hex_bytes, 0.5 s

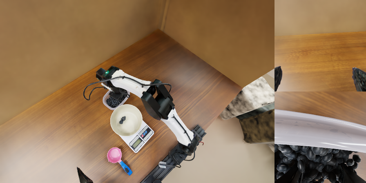R -98 726 320, 10 99 9, 52 -12 85, 41. L -273 600 -95, -58 11 81, 82 5 57, 96. Camera 766, 0 90 43, 100 0 0

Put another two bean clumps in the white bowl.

7FB81E8097E57F3805877800800800800800800000
